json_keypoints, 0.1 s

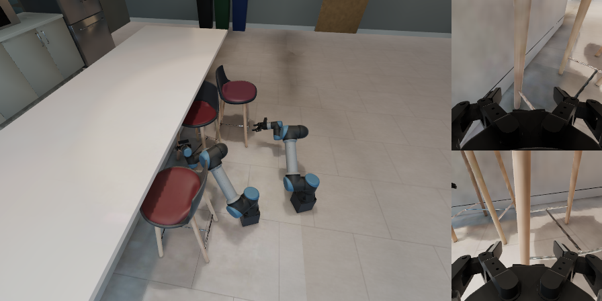R 836 -67 271, 45 82 -35, 85 -51 -9, 84. L 703 691 309, 85 11 -51, 10 -99 -5, 85. Camera -834 661 1746, 68 -17 -71, -25 -97 0
{"right": {"points": [781.1, -165.4, 313.1, 791.1, -40.3, 276.1, 880.3, -93.7, 266.6]}, "left": {"points": [601.0, 677.4, 370.5, 708.4, 638.5, 306.5, 698.1, 742.6, 311.6]}}

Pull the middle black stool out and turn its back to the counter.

{"right": {"points": [781.1, -165.3, 313.2, 790.9, -40.2, 276.2, 880.3, -93.7, 266.7]}, "left": {"points": [639.6, 726.5, 351.2, 746.4, 670.0, 300.4, 754.5, 774.2, 310.1]}}
